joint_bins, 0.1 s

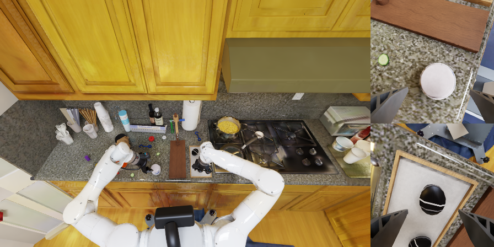R joints 32 -40 -29 -109 -19 -53 56, 433 -168 83, 21 6 -98, -31 95 0, 64. L joints 17 -27 -27 -95 -20 47 -78, 461 182 97, 13 -45 -88, -96 -29 1, 77. Camera -87 -37 1111, 67 -4 -74, -6 -100 -1

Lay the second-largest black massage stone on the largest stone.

124 128 128 128 124 130 126 210 128 128 128 128 128 128 128 255
